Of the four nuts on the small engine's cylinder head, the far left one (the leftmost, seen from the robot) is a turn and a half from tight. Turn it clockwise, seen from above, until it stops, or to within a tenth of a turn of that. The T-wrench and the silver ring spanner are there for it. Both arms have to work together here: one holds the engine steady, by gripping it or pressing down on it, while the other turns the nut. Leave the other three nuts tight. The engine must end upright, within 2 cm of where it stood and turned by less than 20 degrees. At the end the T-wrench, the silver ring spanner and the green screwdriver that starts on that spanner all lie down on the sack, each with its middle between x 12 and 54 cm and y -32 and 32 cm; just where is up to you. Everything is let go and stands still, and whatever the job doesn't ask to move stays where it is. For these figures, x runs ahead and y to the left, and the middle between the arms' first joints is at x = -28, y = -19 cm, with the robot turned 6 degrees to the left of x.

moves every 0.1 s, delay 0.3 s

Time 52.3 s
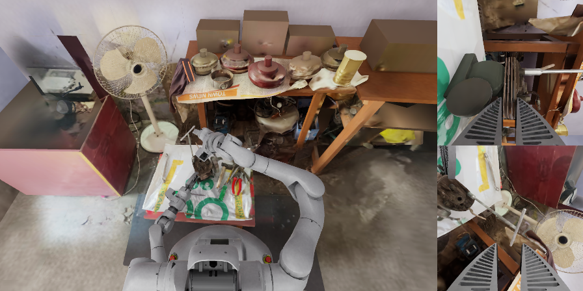C552 R470713431453554570424435500043e580702344 L460793425546500589499400500023e425765270

R511534500519471479506
R501539506517471479507
R491542511516470478507
R474540519510477480507
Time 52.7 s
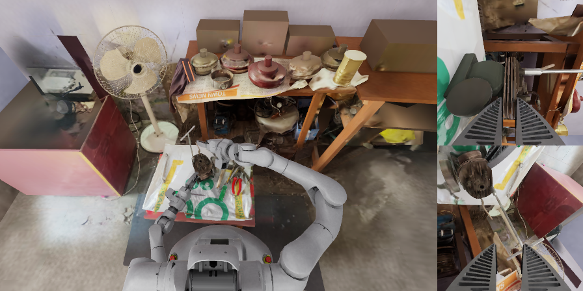C552 R473724429439551561421467449047e592699338 L460793425546500589499400500023e425765270

R461535527504484483505e437491533
R462519521501491489500e442492526
R472510512498497494500
R486503506499499497500
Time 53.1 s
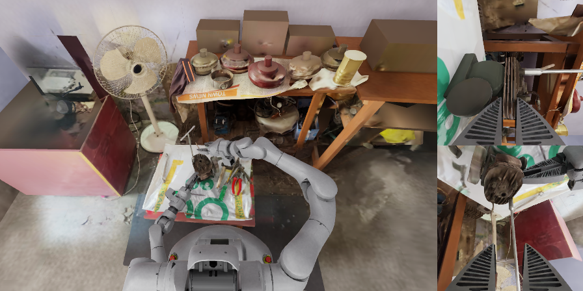C552 R466741438436560548438497421050e583698343 L460793425546500589499400500023e425765270

R495498502
R500498501
R501499502
hold
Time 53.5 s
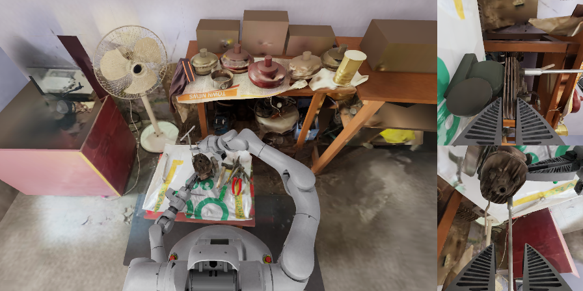C552 R459744440438565545440499420050e570696349 L460793425546500589499400500023e425765270

hold
hold
hold
hold
hold
